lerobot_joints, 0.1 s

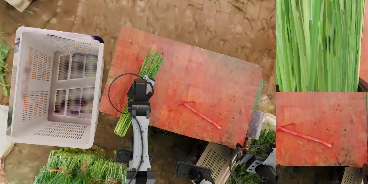R joints -14 76 99 -85 -7 -12, 270 -225 317, 49 1 -87, 0 -100 -1, 98. L joints 12 103 76 -45 4 26, 393 255 90, 31 0 -95, -23 -97 -7, 64. Camera 387 312 953, -1 -6 -100, 25 -97 5
{"right_j1.pos": -13.7, "right_j2.pos": 75.9, "right_j3.pos": 99.2, "right_j4.pos": -84.7, "right_j5.pos": -7.1, "right_j6.pos": -12.0, "right_grip.pos": 100, "left_j1.pos": 12.5, "left_j2.pos": 103.3, "left_j3.pos": 76.3, "left_j4.pos": -45.4, "left_j5.pos": 4.0, "left_j6.pos": 25.7, "left_grip.pos": 65}

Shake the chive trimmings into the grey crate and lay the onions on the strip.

{"right_j1.pos": -13.7, "right_j2.pos": 75.9, "right_j3.pos": 99.2, "right_j4.pos": -84.7, "right_j5.pos": -7.1, "right_j6.pos": -12.0, "right_grip.pos": 100, "left_j1.pos": 7.9, "left_j2.pos": 104.1, "left_j3.pos": 75.9, "left_j4.pos": -46.2, "left_j5.pos": 5.1, "left_j6.pos": 18.7, "left_grip.pos": 54}
